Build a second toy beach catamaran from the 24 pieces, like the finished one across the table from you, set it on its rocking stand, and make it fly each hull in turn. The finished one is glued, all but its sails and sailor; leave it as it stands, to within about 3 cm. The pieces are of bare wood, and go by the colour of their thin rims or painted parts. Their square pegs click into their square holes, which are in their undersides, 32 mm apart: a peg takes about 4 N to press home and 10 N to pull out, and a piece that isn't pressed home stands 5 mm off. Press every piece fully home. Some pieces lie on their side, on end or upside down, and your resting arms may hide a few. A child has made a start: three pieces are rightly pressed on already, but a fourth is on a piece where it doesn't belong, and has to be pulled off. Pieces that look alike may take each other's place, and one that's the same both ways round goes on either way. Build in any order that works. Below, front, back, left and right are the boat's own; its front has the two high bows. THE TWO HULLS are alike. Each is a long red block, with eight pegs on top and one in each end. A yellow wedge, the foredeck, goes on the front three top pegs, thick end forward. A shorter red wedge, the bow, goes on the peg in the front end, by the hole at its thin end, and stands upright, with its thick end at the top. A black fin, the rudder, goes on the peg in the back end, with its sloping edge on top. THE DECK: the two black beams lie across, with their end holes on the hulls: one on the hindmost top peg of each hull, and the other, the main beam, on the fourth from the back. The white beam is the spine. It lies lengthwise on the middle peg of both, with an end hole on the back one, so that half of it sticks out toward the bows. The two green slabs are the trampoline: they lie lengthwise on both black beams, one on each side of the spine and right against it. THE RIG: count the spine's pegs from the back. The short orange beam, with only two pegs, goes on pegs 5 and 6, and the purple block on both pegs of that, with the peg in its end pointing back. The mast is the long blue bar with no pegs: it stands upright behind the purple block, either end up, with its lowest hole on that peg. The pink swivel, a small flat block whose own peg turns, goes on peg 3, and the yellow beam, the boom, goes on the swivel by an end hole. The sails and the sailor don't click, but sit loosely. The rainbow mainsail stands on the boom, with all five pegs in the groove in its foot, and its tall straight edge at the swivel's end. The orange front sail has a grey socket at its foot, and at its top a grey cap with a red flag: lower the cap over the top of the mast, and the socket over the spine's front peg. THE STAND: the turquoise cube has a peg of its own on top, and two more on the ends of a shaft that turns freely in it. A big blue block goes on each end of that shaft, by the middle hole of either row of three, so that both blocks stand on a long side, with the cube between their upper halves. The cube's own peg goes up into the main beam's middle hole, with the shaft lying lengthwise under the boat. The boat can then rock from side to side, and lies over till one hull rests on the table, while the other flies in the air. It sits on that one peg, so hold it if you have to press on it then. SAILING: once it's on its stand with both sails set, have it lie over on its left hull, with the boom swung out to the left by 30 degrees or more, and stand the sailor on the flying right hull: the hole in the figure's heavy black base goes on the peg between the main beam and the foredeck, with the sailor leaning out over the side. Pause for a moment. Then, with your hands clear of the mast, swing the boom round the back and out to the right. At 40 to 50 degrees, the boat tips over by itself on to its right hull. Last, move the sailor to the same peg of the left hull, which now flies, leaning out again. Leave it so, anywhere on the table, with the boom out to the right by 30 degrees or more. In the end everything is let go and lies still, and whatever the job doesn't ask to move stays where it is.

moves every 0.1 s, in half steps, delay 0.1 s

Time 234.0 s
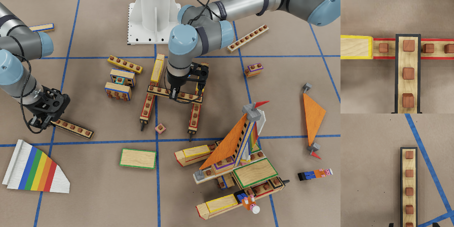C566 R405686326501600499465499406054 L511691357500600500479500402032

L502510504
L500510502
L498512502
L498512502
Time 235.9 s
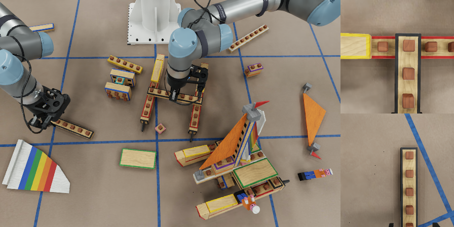C566 R405685326501600499465499406054 L511693356500600500479499402032

hold
L500500500502500502490
L500498502504500504490
L500500502
L500504502
L500506500
L500508500
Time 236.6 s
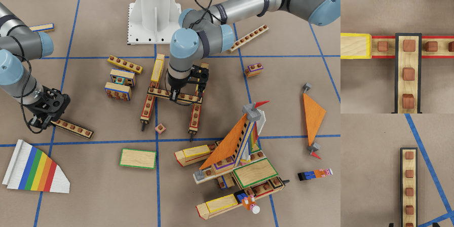C566 R405685326501600499465499406054 L511693357498600501479500402032

L500510500
L500512500
L500512500
L500512502
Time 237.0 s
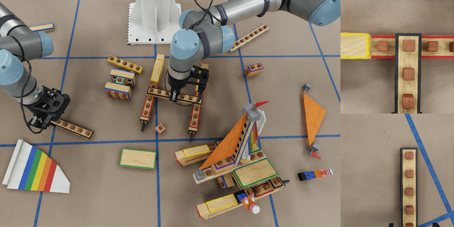C566 R405685326501600499465499406054 L511694356498600501479501402032

L500510502
L500510502
L500500500
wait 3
R504514498 L500500500500500500540
R508526496 L500500500500500500540
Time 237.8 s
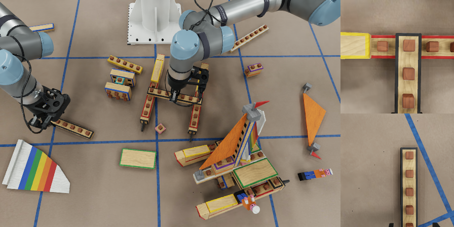C566 R405686326501600499465499406054 L511694356498600501479501402032

R512546497 L500500500500500500540
R518562493 L500500500500500500540
R516572495 L500484500500500500540
R512576495 L500468500500500500532
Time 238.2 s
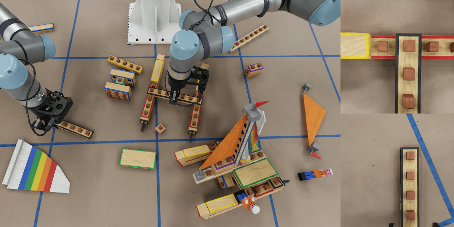C566 R406692326501600499465499406054 L511694356498600501479501402067

R508566496 L504448506500498500518
R506554498 L507434512500496500513
R504536498 L522432545500486500507
R504522500 L538436576500476500500
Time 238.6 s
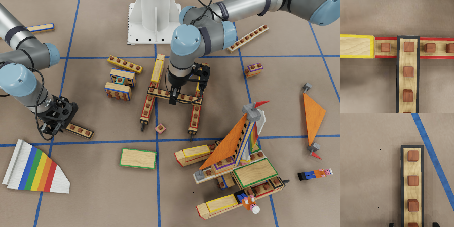C566 R407699325501600499465499406054 L512688357498600501480501402085

R504512500 L558446619500464500500
R504506500 L572458656500454498500
L585468682500446498500
L592476699500440498500
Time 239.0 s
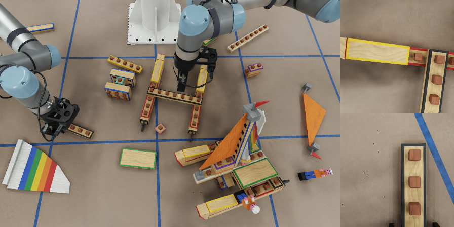C566 R407701325501600499465499406054 L519681372498600501496501400085

L596484707500438498500
L598492709500436498500
L598502711500436498500
L598510711500436498500
